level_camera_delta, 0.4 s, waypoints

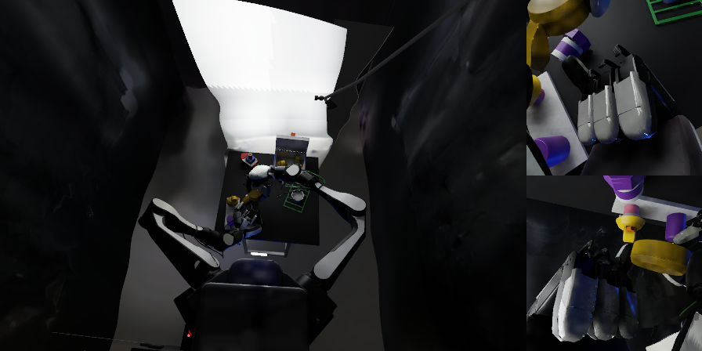R -36 1159 576, -51 53 -68, 75 -11 -65, 54, tips 39 111 69, 42 32 76, 23 74 5, 38 72 -9, 49 71 -26. L -76 1170 527, -34 20 92, 69 71 11, 29, tips 34 -100 74, 34 -44 76, 17 -76 7, 31 -76 -4, 42 -80 -24. Camera 1272, 0 86 51, 100 0 0

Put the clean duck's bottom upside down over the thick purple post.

R500499501500500500454t500500500i500500500 L434477527478484492507t500501500i500499500
